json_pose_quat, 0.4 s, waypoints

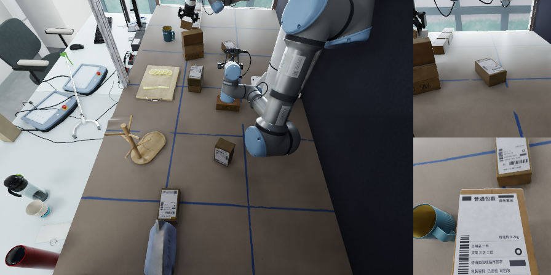R 600 -486 195, 23 -28 -93, -97 2 -24, 79. L 297 14 205, -2 -86 -50, -100 1 1, 87. Camera 408 1111 1003, 1 -57 -82, -100 -3 1
{"right": {"position": [0.600, -0.486, 0.195], "rotation": [0.014, 0.677, -0.713, 0.182], "gripper": 0.079}, "left": {"position": [0.297, 0.014, 0.205], "rotation": [0.357, 0.610, -0.616, 0.348], "gripper": 0.087}}

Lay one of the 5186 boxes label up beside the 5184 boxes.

{"right": {"position": [0.566, -0.560, 0.109], "rotation": [0.183, 0.681, -0.686, 0.181], "gripper": 0.039}, "left": {"position": [0.297, 0.014, 0.206], "rotation": [0.356, 0.610, -0.615, 0.350], "gripper": 0.088}}
